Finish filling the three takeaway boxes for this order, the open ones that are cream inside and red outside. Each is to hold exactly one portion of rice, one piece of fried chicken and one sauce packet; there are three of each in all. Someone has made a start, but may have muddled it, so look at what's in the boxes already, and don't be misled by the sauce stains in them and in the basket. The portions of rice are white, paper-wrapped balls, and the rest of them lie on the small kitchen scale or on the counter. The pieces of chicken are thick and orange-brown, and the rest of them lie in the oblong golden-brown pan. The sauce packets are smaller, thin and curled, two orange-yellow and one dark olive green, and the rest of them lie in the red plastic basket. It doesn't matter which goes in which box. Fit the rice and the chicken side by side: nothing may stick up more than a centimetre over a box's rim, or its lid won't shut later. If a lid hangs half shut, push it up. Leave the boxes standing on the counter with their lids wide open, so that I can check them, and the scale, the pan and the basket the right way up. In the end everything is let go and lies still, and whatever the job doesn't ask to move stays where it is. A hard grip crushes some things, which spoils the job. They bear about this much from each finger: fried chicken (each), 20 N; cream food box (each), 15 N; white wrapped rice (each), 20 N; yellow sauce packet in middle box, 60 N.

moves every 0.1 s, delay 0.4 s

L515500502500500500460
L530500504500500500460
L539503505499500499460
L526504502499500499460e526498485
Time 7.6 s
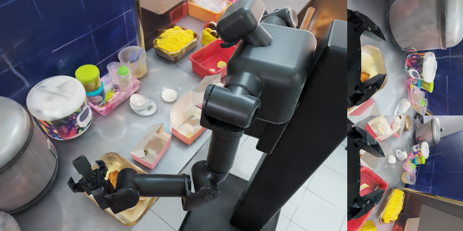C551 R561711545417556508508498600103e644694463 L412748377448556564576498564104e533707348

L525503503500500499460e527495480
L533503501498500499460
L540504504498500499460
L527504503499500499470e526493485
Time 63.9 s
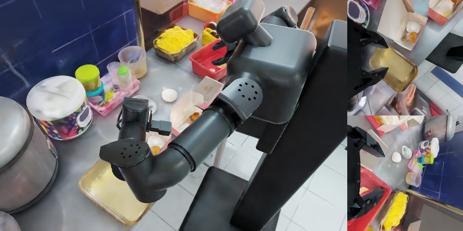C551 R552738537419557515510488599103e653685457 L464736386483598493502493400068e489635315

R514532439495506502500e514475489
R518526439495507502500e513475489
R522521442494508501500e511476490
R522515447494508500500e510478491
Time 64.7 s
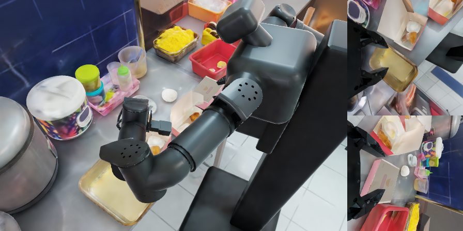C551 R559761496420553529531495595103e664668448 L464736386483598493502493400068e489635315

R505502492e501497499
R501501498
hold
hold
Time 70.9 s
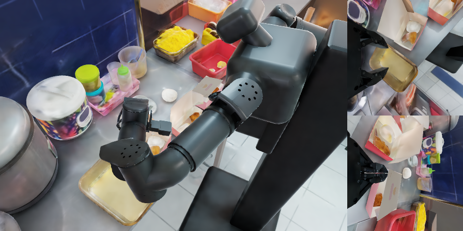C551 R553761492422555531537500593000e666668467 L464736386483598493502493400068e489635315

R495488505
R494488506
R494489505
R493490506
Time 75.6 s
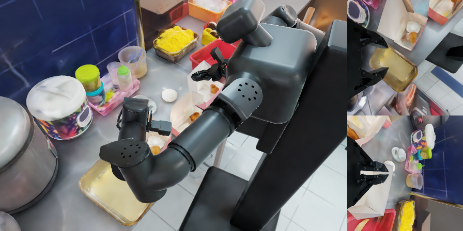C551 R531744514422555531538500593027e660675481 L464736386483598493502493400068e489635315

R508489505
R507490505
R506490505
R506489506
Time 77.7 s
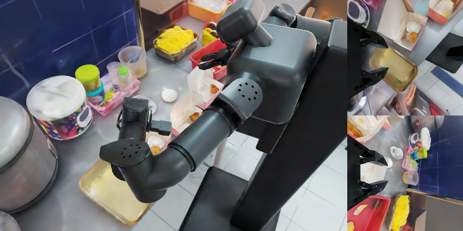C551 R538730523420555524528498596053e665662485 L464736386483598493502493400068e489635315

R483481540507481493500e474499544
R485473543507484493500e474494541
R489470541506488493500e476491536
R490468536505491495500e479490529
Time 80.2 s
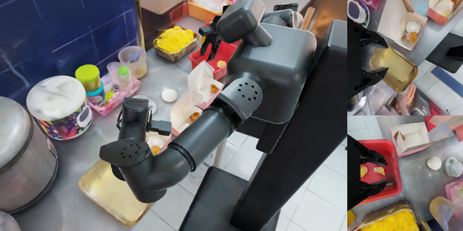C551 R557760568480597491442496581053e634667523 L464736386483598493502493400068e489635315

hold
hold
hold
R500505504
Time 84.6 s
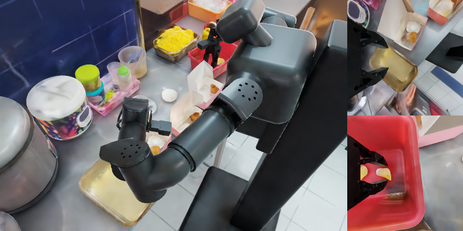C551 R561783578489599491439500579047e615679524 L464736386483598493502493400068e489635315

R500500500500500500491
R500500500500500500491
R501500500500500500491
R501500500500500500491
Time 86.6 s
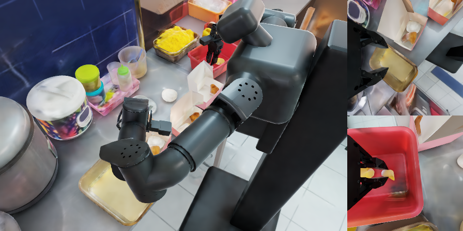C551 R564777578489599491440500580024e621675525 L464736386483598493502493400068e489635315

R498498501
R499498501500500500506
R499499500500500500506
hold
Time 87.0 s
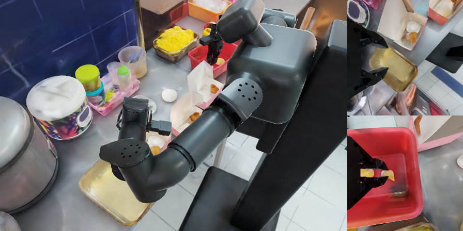C551 R564776578489599492440500580020e621675525 L464736386483598493502493400068e489635315

R499499500500500500506
hold
R500500500500500500506
R500500500500500500506
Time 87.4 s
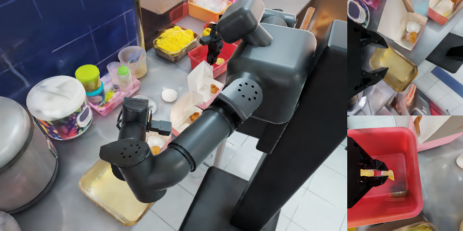C551 R563776578489599492440500580015e621675525 L464736386483598493502493400068e489635315

hold
R500500500500500500506
hold
hold
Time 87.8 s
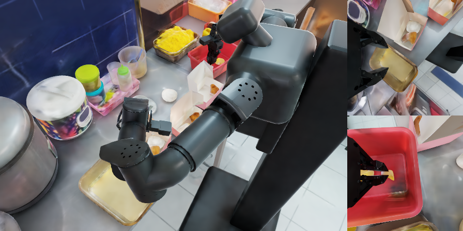C551 R563776578489599492440500580011e621675525 L464736386483598493502493400068e489635315

hold
hold
R498502500501500499540
R497505501502500497540
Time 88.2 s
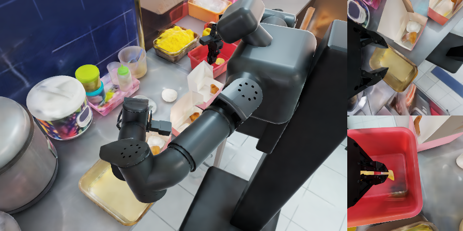C551 R563776578489599492440500580007e621675525 L464736386483598493502493400068e489635315

R495507499503501497537
R494507498502501497518
R495506498502500498508
R496504499501500498500
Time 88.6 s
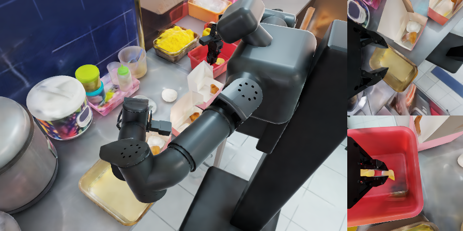C551 R563777579491599493440500580036e620675525 L464736386483598493502493400068e489635315

R498504499
R498505499
R500506499
R499506499
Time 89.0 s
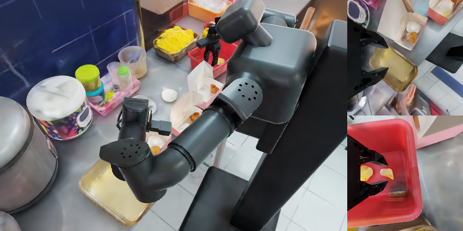C551 R562779579495600497441500580053e618677524 L464736386483598493502493400068e489635315

R499505500
R499505500
R499505500
R500505499
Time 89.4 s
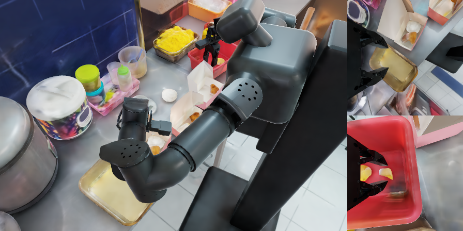C551 R562780578496600496441500580054e617678524 L464736386483598493502493400068e489635315

R500505499
R500505499
R499505499
R499505500
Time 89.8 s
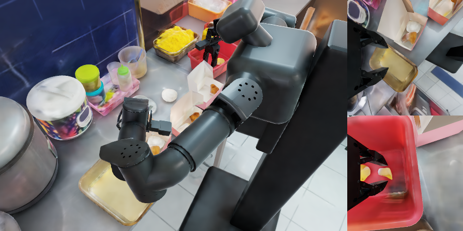C551 R561782579495600496441500581054e616678524 L464736386483598493502493400068e489635315

R499504500
R499502500
R499502499
hold
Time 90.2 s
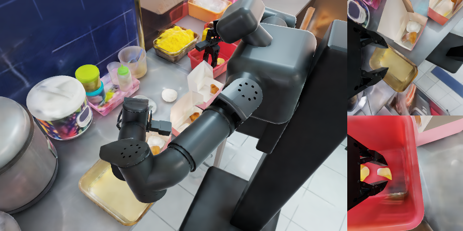C551 R561783579495600496441500580054e615679524 L464736386483598493502493400068e489635315

hold
hold
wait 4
R500495500501501500495
R500491500501501500495
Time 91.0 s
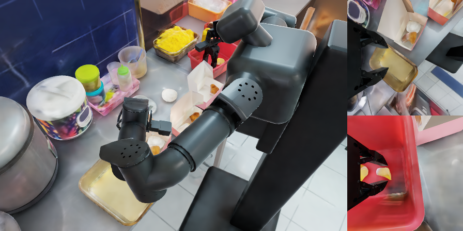C551 R561784578495600496441500581054e615679524 L464736386483598493502493400068e489635315

R501492501500500500491
R502497501500500500491
R501499500500500500491
R501499500500500500491
R501499501500500500491
R501499501500500500491
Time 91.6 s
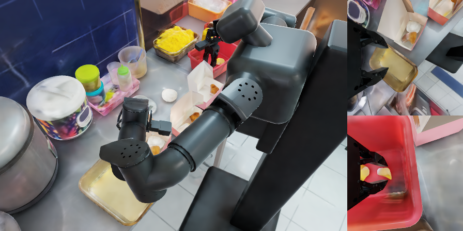C551 R561782578495600497441500581045e616679524 L464736386483598493502493400068e489635315

R501499501500500500491
R501499500500500500491
R500500500500500500491
R500501499500500500491
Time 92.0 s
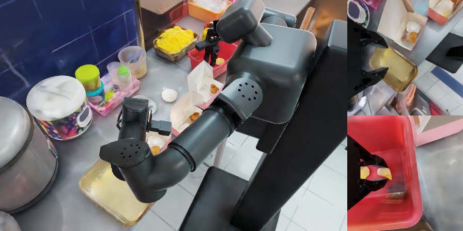C551 R561782578495600497441500581033e616678524 L464736386483598493502493400068e489635315

R500501500500500500491
R500501499500500500491
R500501499500500500491
R500501499500500500495
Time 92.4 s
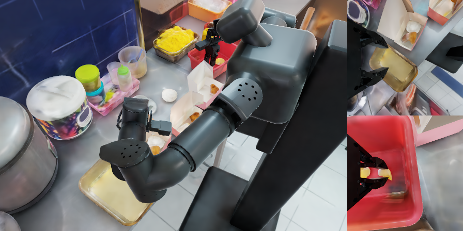C551 R561782579495600497441499581027e617678524 L464736386483598493502493400068e489635315

R500501499500500500495
R500501499500500500495
R500501500500500500527
R500500500500500500527
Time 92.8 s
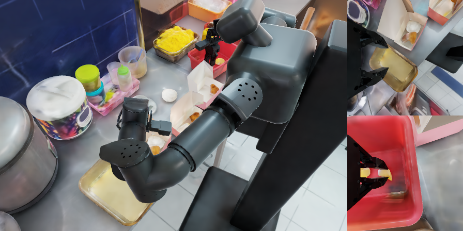C551 R561782579495600497441499581025e617678524 L464736386483598493502493400068e489635315

R500500499499500500521
R500499501500500500507
hold
R499499501
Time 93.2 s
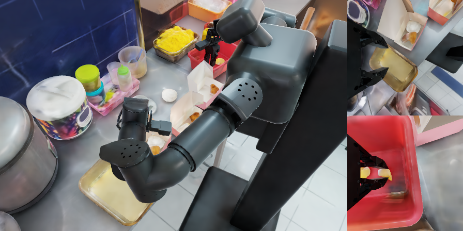C551 R561782578495600497441499581044e617678524 L464736386483598493502493400068e489635315

hold
hold
R499501501
R499502501
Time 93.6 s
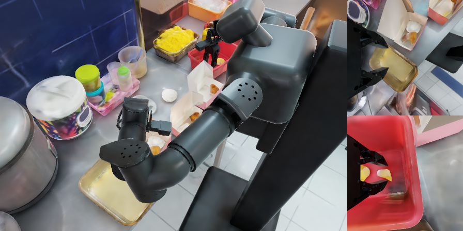C551 R561782578495600497441500581051e616679524 L464736386483598493502493400068e489635315

R500504500
R500505500
R500505500
R500504500
R500504500
R500504499
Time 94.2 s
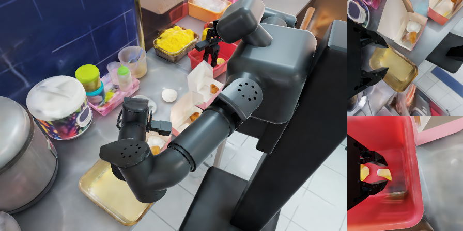C551 R561783579495600497441499581051e616679524 L464736386483598493502493400068e489635315

R500502499
hold
hold
hold
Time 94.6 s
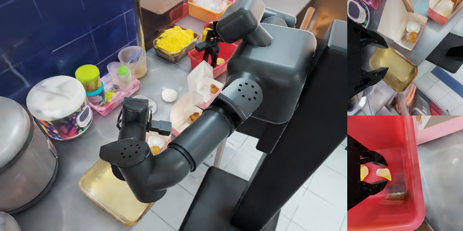C551 R561784579495600497441499581051e615679523 L464736386483598493502493400068e489635315

R500501500500500500495
R500501500500500500495
R500501500500500500491
R500500499500500500491
R500500500500500500491
R500501500500500500491
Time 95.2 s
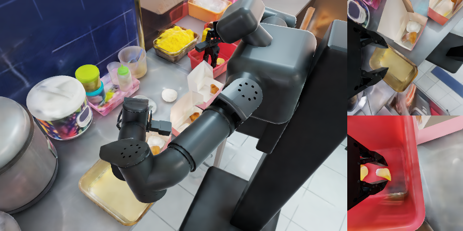C551 R561785579495600497441499581048e615680523 L464736386483598493502493400068e489635315

R500501500500500500491
R501501499500500500491
R501501499500500500495
R501501499500500500495
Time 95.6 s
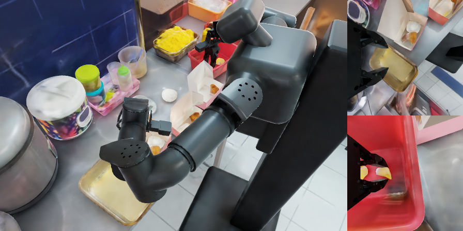C551 R561784579495600497441499581039e615680523 L464736386483598493502493400068e489635315

R501495499500500500495
R501489499500500500506
R501485501
R501487502
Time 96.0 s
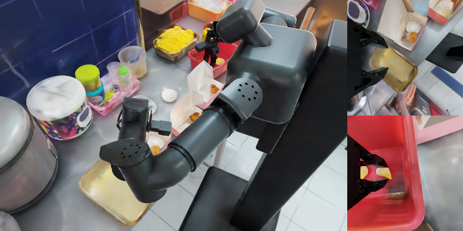C551 R561784579495600497441499581038e615679523 L464736386483598493502493400068e489635315

R501487501
R501486501
R500484501
R500484501
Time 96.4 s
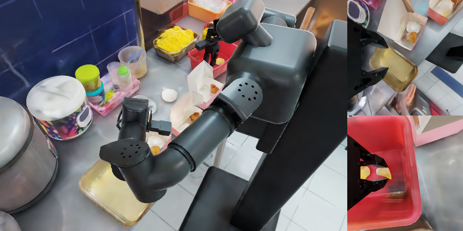C551 R561780578495600497441499581038e618678524 L464736386483598493502493400068e489635315

R500484501
R501490501
R501496501
hold
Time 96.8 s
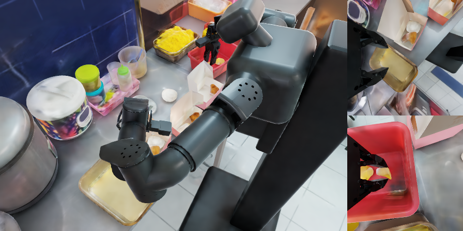C551 R561775578495600497441499581038e620675525 L464736386483598493502493400068e489635315

hold
hold
hold
hold
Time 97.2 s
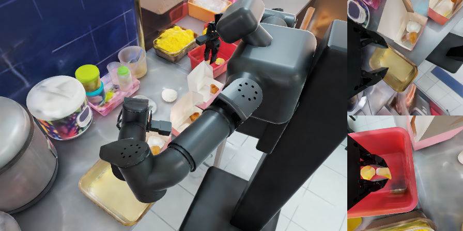C551 R561772579495600497441499581038e621672526 L464736386483598493502493400068e489635315

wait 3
R488484498498497502500e499495504
R460443488495489506500e499481512
R436396476493479510500e500466519
R437372464494471511500e500457521
R458383460497470507500e502458517
R480423470500479503500e501470510
R493468488501491501500e501487504
R499493498
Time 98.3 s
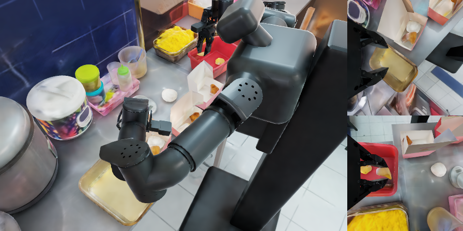C551 R542738567488598483422501562038e621664531 L464736386483598493502493400068e489635315

hold
hold
hold
hold
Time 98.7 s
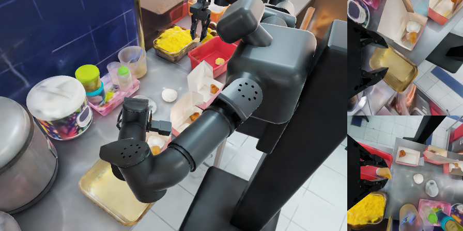C551 R537718559489597480412500547038e622655534 L464736386483598493502493400068e489635315

R497505490500495500500e499503499
R490516460499483500500e496511498
R484526418498467502500e492522495
R483530384496454504500e488530492
R490525365494446507500e484534490
R499514362494445510500e481533489
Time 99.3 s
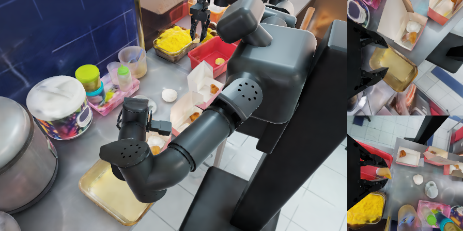C551 R536721553491597480407500538038e621657533 L464736386483598493502493400068e489635315

R509502374494449512500e481529489
R514495399495459511500e483523491
R511495438497474507500e488514494
R505497474498489503500e494506497
